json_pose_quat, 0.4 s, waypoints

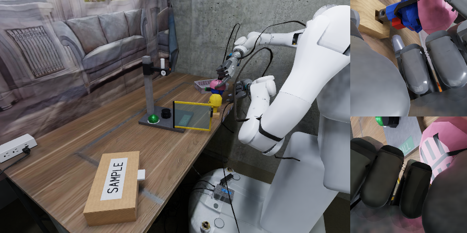R 421 -228 157, 71 21 -67, 23 -97 -7, 75, tips -53 -119 236, -53 -213 236, -13 -140 136, 7 -140 130, 21 -146 122. L 316 -165 111, 90 10 -43, 17 -98 13, 47, tips -64 142 221, -64 200 221, -25 149 130, -6 151 126, 10 156 118. Camera 98 807 546, 44 -74 -51, -86 -51 0
{"right": {"position": [0.421, -0.228, 0.157], "rotation": [0.077, -0.908, -0.090, -0.401], "gripper": 0.075, "thumb": [-0.053, -0.119, 0.236], "index": [-0.053, -0.213, 0.236], "middle": [-0.013, -0.140, 0.136], "ring": [0.007, -0.140, 0.130], "little": [0.021, -0.146, 0.122]}, "left": {"position": [0.316, -0.165, 0.111], "rotation": [0.011, 0.838, 0.107, 0.535], "gripper": 0.047, "thumb": [-0.064, 0.142, 0.221], "index": [-0.064, 0.200, 0.221], "middle": [-0.025, 0.149, 0.130], "ring": [-0.006, 0.151, 0.126], "little": [0.010, 0.156, 0.118]}}

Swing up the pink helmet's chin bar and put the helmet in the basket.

{"right": {"position": [0.422, -0.227, 0.146], "rotation": [0.080, -0.907, -0.089, -0.403], "gripper": 0.032}, "left": {"rotation": [0.011, 0.838, 0.108, 0.535], "gripper": 0.050, "index": [-0.064, 0.199, 0.221]}}
